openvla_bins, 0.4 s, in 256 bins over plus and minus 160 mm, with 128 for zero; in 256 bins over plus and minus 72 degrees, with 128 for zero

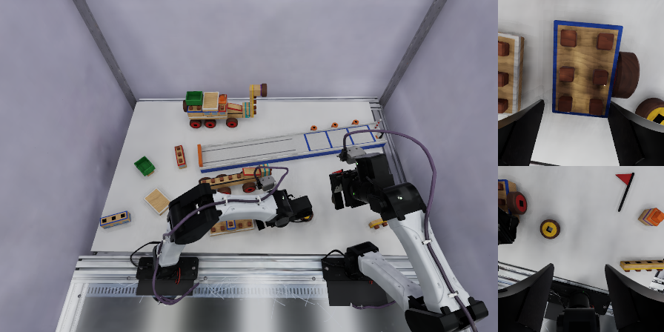R 288 90 828, -12 -6 99, 96 -25 11, 66. L 83 177 976, -9 -2 100, 94 -34 8, 78. Camera 960, -2 -51 -86

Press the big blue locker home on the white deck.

128 128 128 128 128 128 202 119 127 107 119 133 172 236
